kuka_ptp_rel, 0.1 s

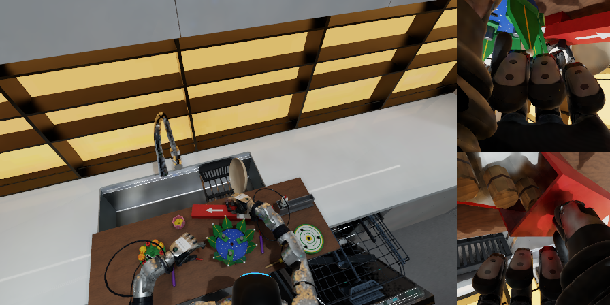R joints -71 -14 45 52 -10 -13 26, 402 67 74, -26 60 -76, -81 -56 -17, 16, tips 14 -92 142, 11 -118 140, 12 -90 92, 28 -90 92, 44 -95 87. L joints 23 65 37 -18 -11 -43 -43, 203 181 143, 5 -43 -90, 70 -63 33, 28, tips -8 92 136, -9 133 135, 0 97 84, 14 99 85, 28 102 82. Camera -56 61 1038, 63 1 -78, 1 -100 -1

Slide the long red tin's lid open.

R: PTP_REL {A1 -0.59, A2 1.09, A3 -0.09, A4 1.68, A5 0.04, A6 -0.70, A7 -0.39}
R: GRIP(0.0)
L: PTP_REL {A1 -0.03, A2 -0.40, A3 -0.79, A4 -1.16, A5 -0.50, A6 0.44, A7 0.60}
L: GRIP(26.3)
